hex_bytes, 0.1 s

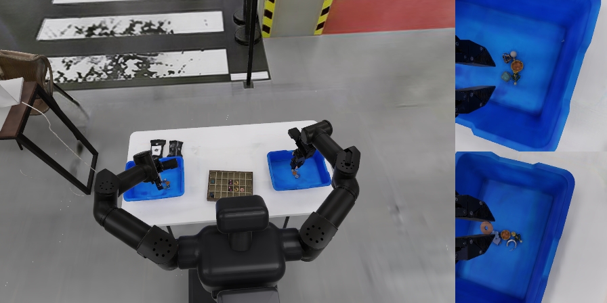R 368 1327 668, 0 100 0, 93 0 38, 21. L -369 1378 579, 0 100 1, 38 1 -92, 31. Camera 1437, 0 87 50, 100 0 0

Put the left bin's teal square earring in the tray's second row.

8127927F3800800800D7E81B7FC828800800800B18
